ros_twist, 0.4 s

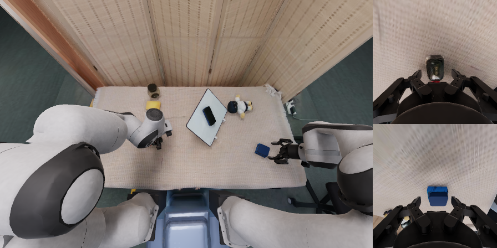R 323 -481 55, 20 45 -87, -91 42 0, 85. L 366 215 33, -8 19 -98, -91 -42 -1, 85. Camera 149 7 854, 38 2 -93, 4 -100 -1

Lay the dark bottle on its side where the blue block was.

right_twist: {linear: {x: -0.003, y: -0.012, z: 0.044}, angular: {x: 0.00, y: -0.01, z: 0.00}}
right_gripper: {position: 0.085}
left_twist: {linear: {x: 0.000, y: 0.000, z: 0.002}, angular: {x: 0.00, y: 0.00, z: 0.00}}
left_gripper: {position: 0.085}
